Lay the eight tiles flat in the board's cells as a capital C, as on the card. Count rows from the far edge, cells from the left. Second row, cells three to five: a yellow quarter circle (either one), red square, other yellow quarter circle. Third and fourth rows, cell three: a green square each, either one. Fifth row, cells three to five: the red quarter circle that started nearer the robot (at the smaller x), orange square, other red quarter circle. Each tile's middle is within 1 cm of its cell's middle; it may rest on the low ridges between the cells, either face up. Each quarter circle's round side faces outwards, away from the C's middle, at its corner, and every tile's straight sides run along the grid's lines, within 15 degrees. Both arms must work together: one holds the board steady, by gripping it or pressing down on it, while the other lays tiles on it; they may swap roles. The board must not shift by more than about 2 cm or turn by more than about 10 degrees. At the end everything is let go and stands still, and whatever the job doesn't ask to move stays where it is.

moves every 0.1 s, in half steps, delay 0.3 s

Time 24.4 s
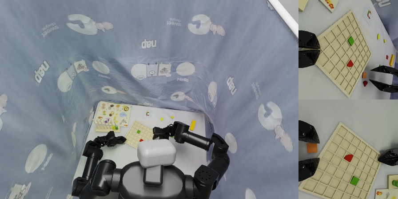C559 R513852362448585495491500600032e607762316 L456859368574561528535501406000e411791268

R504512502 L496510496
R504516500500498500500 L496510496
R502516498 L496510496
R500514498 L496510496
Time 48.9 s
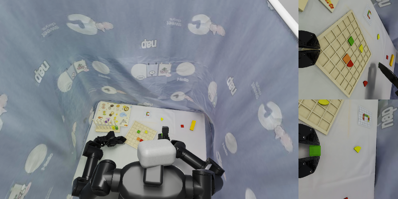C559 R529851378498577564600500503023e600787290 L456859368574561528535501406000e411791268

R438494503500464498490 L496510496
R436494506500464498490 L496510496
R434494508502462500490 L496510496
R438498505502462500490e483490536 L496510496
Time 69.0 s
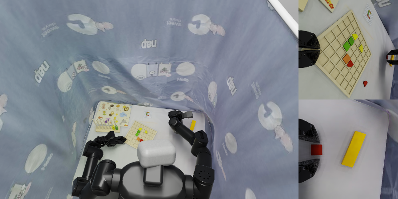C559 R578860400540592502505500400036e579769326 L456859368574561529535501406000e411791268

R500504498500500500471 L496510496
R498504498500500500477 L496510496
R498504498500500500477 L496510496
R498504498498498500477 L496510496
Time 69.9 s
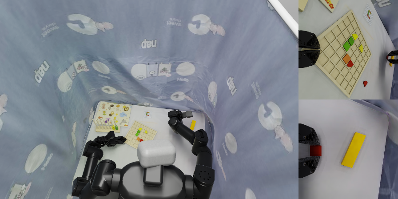C559 R577857399541591503508499400024e582767327 L456859368574561529535501406000e411791268

R453488494500460500490e532474503 L496510496
R455488496500460500490 L496510496
R455490496500460500490 L496510496
R455492496500460500490 L496510496
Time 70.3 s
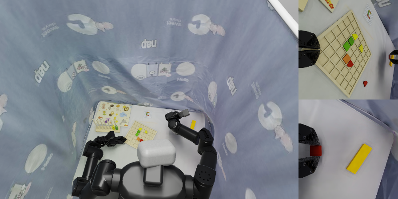C559 R569854399539591512531500405024e588764326 L456859368574561529535501406000e411791268

R453492494502460500490 L496510496
R455492496502462500490 L496510496
R455496494500462500490e513474509 L496510496
R455494496500462500490e511472509 L496510496
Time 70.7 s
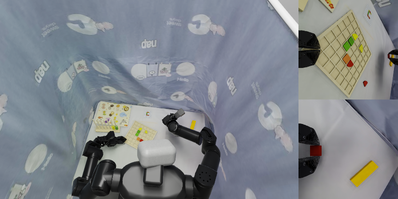C559 R559852398533591524560500420024e593761326 L456859368574561529535501406000e411791268

R457492496500460498490 L496510496
R457494496500460500490 L496510496
R455496494500460500490 L496510496
R455496496502462500490 L496510496
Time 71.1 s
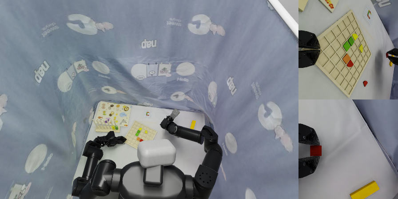C559 R549851397525591532579500439024e595757327 L456859368574561529535501406000e411791268

R455496496502462500490 L496510496
R455496494500462500490 L496510496
R455496494500462500490 L496510496
R453496496500460500490 L496510496
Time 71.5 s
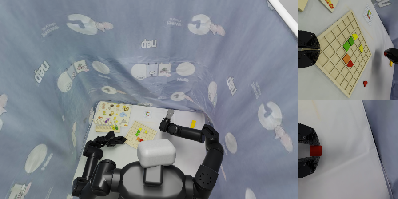C559 R540851396515591538593500464024e596754328 L456859368574561529535501406000e411791268

R451496496500460500490 L496510496
R454496498502462500490e489494507 L496510496
R456498498502462500490e489496507 L496510496
R453500496500462500490 L496510496
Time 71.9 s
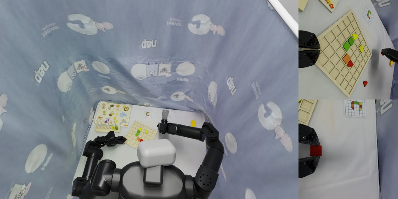C559 R532851394504592540599500488024e595751330 L456859368574561529535501406000e411791268

R454498498502462500490 L496510496
R456496500502462500490 L496510496
R458498498502462498490 L496510496
R456498500502462498490 L496510496
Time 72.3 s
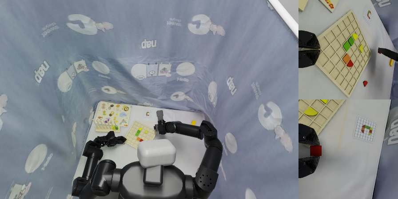C559 R522851393493592540599501516024e592749332 L456859368574561529535501406000e411791268

R456500498500462500490 L496510496
R458500498502462500490e471494511 L496510496
R458500500502462498490e471498511 L496510496
R451500496500462500490 L496510496
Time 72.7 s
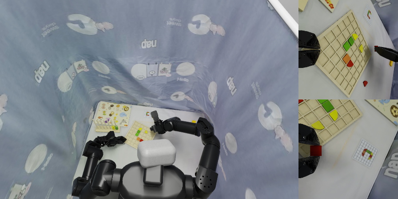C559 R512851392482591536590501543024e587746335 L456859368574561529535501406000e411791268

R449500496500462500490 L496510496
R458502498502462500490 L496510496
R460502498502464500490 L496510496
R478502500502480498490 L496510496
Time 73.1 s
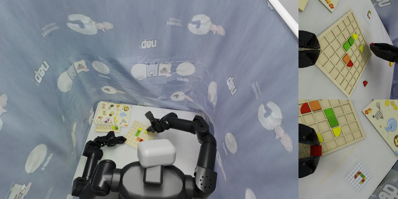C559 R503851391473591530575501566023e581744338 L456859368574561529535501406000e411791268

R480502500502482498490e482508502 L496510496
R478504498500480498490e482512500 L496510496
R472502496500482502490 L496510496
R474502498500484502490 L496510496
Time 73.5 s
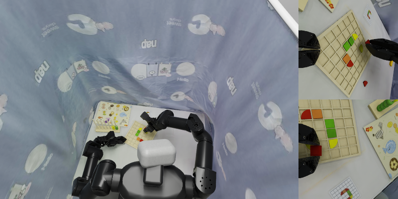C559 R496852390467592524558499582023e574743339 L456859368574561529535501406000e411791268

R490504499500490500490 L496510496
R494506503 L496510496
R496510502502498500490 L496510496
R494514499500496500490e495522494 L496510496
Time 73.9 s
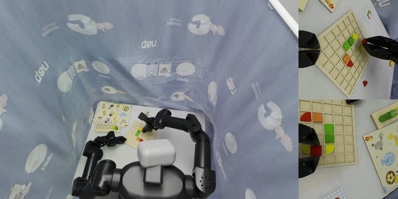C559 R492853389464591519548501587023e571744339 L456859368574561529535501406000e411791268

R496516496e495524494 L496510496
R492510499500498502490 L496510496
R496504498 L496510496
L496510496
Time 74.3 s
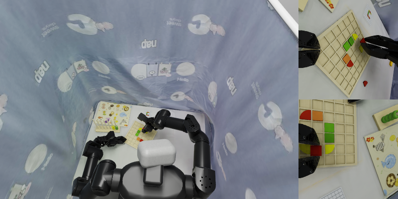C559 R492855389464592519547500588024e570745339 L456859368574561529535501406000e411791268

L496510496
L496510496
L496510496
L496510496
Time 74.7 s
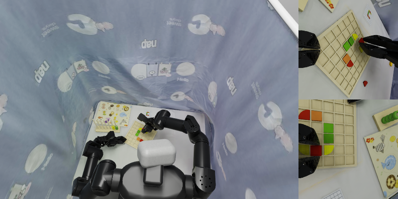C559 R491856389464591519546500589024e570747339 L456859368574561529535501406000e411791268

L496510496
L496510496
R498506500 L496510496
R496512500 L496510496
R498514500500500500505 L496510496
R498512500 L496510496
R498506500500500500509 L496510496
R498502500 L496510496
R498500502500500500514e498512496 L496510496
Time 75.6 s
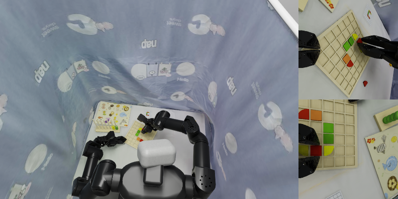C559 R491858389464591519546500589024e569748338 L456859368574561529535501406000e411791268

Re498512496 L496510496
L496510496
R500500502498500500493 L496510496
R500500502498500500490 L496510496
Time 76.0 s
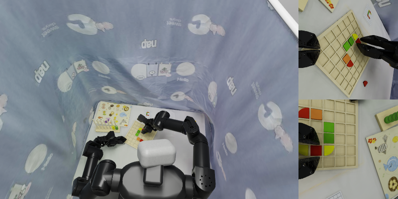C559 R491858389464591519545499589030e569749338 L456859368574561529535501406000e411791268

R500498502500500500492 L496510496
L496510496
L496510496
L496510496
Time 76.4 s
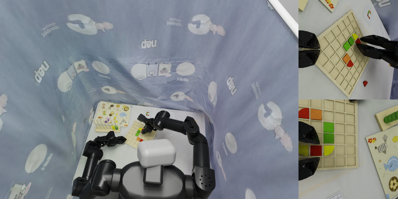C559 R491858389464591518546500589028e569750338 L456859368574561529535501406000e411791268

L496510496
R498500498500500500505 L496510496
R498498500500500500506 L496510496
R502480496500506496505 L496510496
R505460492497512494500 L496510496
R507458487493522493500 L496510496
